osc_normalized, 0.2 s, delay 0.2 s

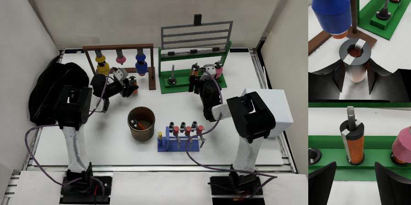R 481 -185 95, 98 13 -16, 13 -99 -1, 68. L 473 130 73, 59 -80 -13, -80 -60 0, 38. Camera -178 14 954, 52 1 -85, 0 -100 -2

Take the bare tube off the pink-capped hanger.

[0.000, 0.000, 0.000, 0.000, 0.000, 0.000, -0.62, -0.002, 0.001, -0.026, 0.000, 0.000, 0.000, 1.00]
